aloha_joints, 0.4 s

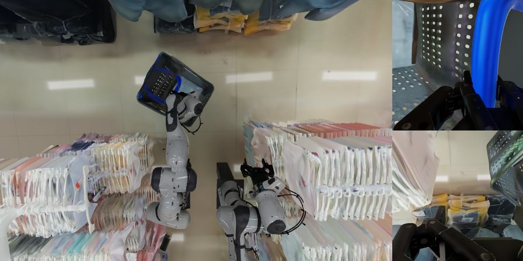R joints -5 -62 -6 -161 0 126 -11, 350 -252 995, 47 2 -88, -1 100 2, 87. L joints -16 47 11 -98 56 148 -33, 714 213 608, 32 54 -78, 33 71 62, 28. Camera 624 6 1901, -14 4 -99, 0 -100 -4
[-0.277, 0.823, 0.198, -1.705, 0.985, 2.575, -0.571, 0.32, -0.091, -1.086, -0.106, -2.808, -0.005, 2.206, -0.200, 0.99]

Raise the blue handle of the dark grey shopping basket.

[-0.314, 0.896, 0.147, -1.532, 0.770, 2.283, -0.656, 0.00, -0.091, -1.086, -0.106, -2.808, -0.005, 2.206, -0.200, 1.00]
